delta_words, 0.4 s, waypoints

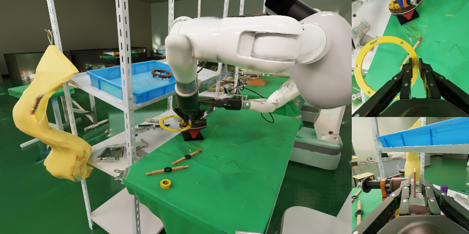R 143 342 1139, -98 -10 -16, -16 0 99, 17. L 59 322 783, 11 76 64, 96 8 -27, 14. Camera 551, 0 35 94, 100 0 0

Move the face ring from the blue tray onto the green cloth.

R right 0 open 1 L right 53 down 122 near 84 tipnear 4 cw 8 tipright 2 close 14
